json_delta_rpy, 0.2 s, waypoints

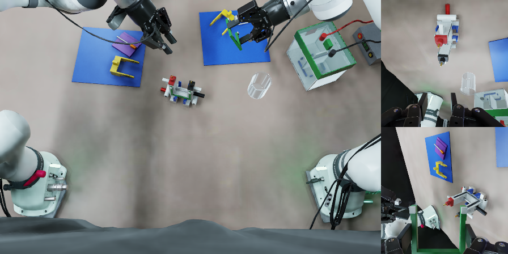R 399 -141 279, -23 83 -51, -14 -55 -82, 77. L 349 63 291, -34 -55 -77, 93 -32 -18, 38. Camera -172 1 1146, 29 0 -96, 1 -100 1

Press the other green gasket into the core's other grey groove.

{"right": {"position": {"x": 1.5, "y": -0.3, "z": -1.8}, "rotation": {"roll": -1.1, "pitch": 0.0, "yaw": 0.2}, "grip": 0.42}, "left": {"position": {"x": 0.0, "y": 5.0, "z": -15.0}, "rotation": {"roll": 4.6, "pitch": -7.8, "yaw": -12.4}, "grip": 0.44}}
